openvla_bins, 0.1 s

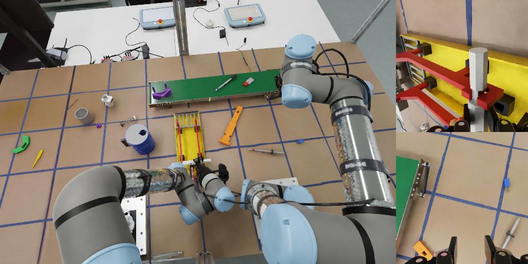R 364 -143 846, 25 32 92, 37 84 -39, 35. L -9 150 975, -31 -30 90, 9 94 34, 23. Camera 1019, -2 -42 -91

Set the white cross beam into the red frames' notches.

128 128 128 128 128 128 98 128 128 129 128 128 128 1
